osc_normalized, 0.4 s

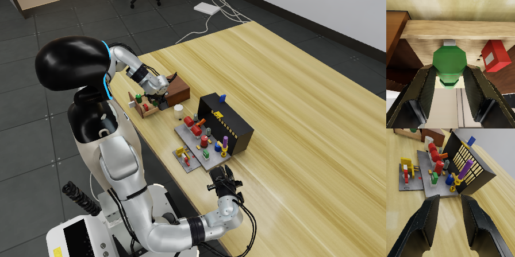R 266 -175 120, 44 84 -32, 87 -30 41, 27. L 245 293 45, -2 50 -86, -100 -6 0, 30. Camera -16 -480 790, 33 56 -76, 86 -51 0

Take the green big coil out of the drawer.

[0.000, 0.000, 0.000, 0.000, 0.000, 0.000, 0.30, 0.000, 0.011, 0.079, 0.001, -0.001, 0.005, 1.00]
